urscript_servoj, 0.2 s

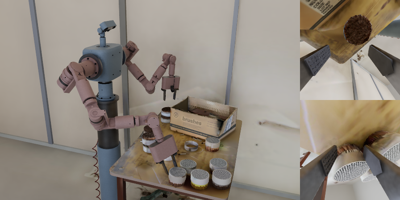R joints -43 60 45 -70 42 75 -115, 596 -372 49, 34 3 -94, 61 75 25, 56. L joints 41 100 57 106 50 -139 -77, 354 407 178, -5 -2 -100, -72 -69 6, 82. Camera 941 -1679 953, -32 88 -34, 94 34 0
servoj([-0.7431, 1.0538, 0.7919, -1.2212, 0.7383, 1.3085, -2.0005]) # right
rq_move(82) # right
servoj([0.7199, 1.7458, 0.9955, 1.8468, 0.8721, -2.4307, -1.3434]) # left
rq_move(0) # left

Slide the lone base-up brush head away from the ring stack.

servoj([-0.7218, 1.0758, 0.8211, -1.1195, 0.7487, 1.3021, -2.0179]) # right
